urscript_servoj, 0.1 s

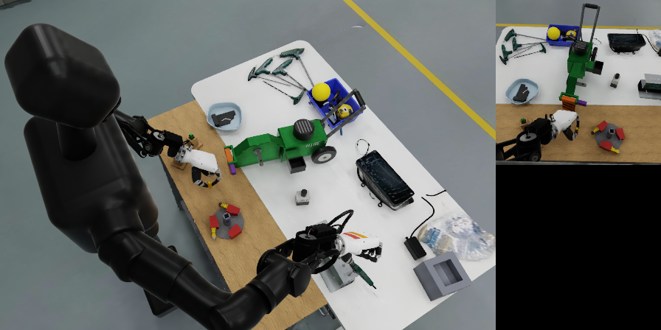R joints 62 -55 12 75 -116 20 -10, 504 -443 220, 5 -16 -99, 98 18 2, 25, tips -40 128 184, -44 175 203, -47 126 145, -65 132 133, -87 137 128. L joints -7 14 -35 -100 122 -12 35, 279 36 56, -14 -61 -78, 98 -19 -3, 11, tips 36 113 196, 39 161 207, 41 119 149, 61 124 139, 84 127 136. Camera 92 -569 1270, 24 44 -86, 87 -49 0
servoj([1.0795, -0.9632, 0.2034, 1.3130, -2.0202, 0.3435, -0.1816]) # right
rq_move(189) # right
set_thumb([-0.040, 0.128, 0.184]) # right
set_index([-0.044, 0.175, 0.203]) # right
set_middle([-0.047, 0.126, 0.145]) # right
set_ring([-0.065, 0.132, 0.133]) # right
set_little([-0.087, 0.137, 0.128]) # right
servoj([-0.1207, 0.2362, -0.6121, -1.7377, 2.1334, -0.2132, 0.6184]) # left
rq_move(227) # left
set_thumb([0.036, 0.113, 0.196]) # left
set_index([0.039, 0.161, 0.207]) # left
set_middle([0.041, 0.119, 0.149]) # left
set_ring([0.061, 0.124, 0.139]) # left
set_little([0.084, 0.127, 0.136]) # left

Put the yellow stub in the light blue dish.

rq_move(174) # right
set_thumb([-0.040, 0.129, 0.184]) # right
servoj([-0.0101, 0.2719, -0.7308, -1.8703, 2.1555, -0.3323, 0.6589]) # left
rq_move(255) # left
